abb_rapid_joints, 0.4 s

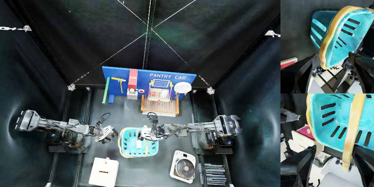R joints 2 1 7 1 50 91, -34 7 228, -3 52 -85, 3 -85 -52, 59. L joints -3 -37 62 1 19 -109, -23 173 157, -4 -73 -68, 28 -67 69, 60. Camera -231 66 1244, 45 -4 -89, 1 -100 5
T_ROB_R: MoveAbsJ [2.5,0.6,7.0,0.9,50.0,90.6], vmax, fine, tool0;
T_ROB_R: g_MoveTo 59.4;
T_ROB_L: MoveAbsJ [-2.9,-37.1,61.8,1.0,18.6,-109.3], vmax, fine, tool0;
T_ROB_L: g_MoveTo 59.9;

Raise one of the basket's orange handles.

T_ROB_R: MoveAbsJ [2.6,3.0,2.5,0.8,52.4,90.8], vmax, fine, tool0;
T_ROB_R: g_MoveTo 59.5;
T_ROB_L: MoveAbsJ [-11.4,-34.1,58.5,22.9,23.5,-125.3], vmax, fine, tool0;
T_ROB_L: g_MoveTo 61.0;
